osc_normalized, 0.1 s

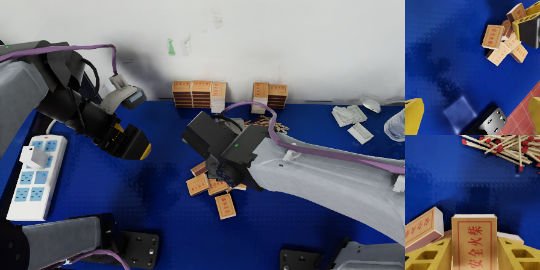R 201 -9 54, 35 8 -93, 11 -99 -4, 35. L 196 189 149, 0 -50 -86, -49 -76 44, 92. Camera -12 -13 619, 45 11 -89, 11 -99 -7

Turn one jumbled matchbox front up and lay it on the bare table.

[-0.004, -0.008, 0.015, -0.006, 0.005, 0.002, 0.40, 0.000, 0.000, 0.000, 0.000, 0.000, 0.000, -0.99]
